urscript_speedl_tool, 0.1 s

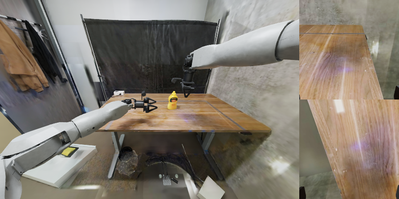R 254 222 559, 0 100 1, 23 -1 97, 89. L 44 314 558, 100 3 3, 3 1 -100, 89. Base. Camera 483, 0 44 90, 100 0 0

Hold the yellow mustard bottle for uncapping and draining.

speedl(in_tool([0.000, 0.000, 0.000, 0.00, 0.00, 0.00]), a=5) # right
rq_move(3) # right
speedl(in_tool([0.000, 0.000, 0.000, 0.00, 0.00, 0.00]), a=5) # left
rq_move(1) # left
set_base([0.052, 0.004, 0.00])
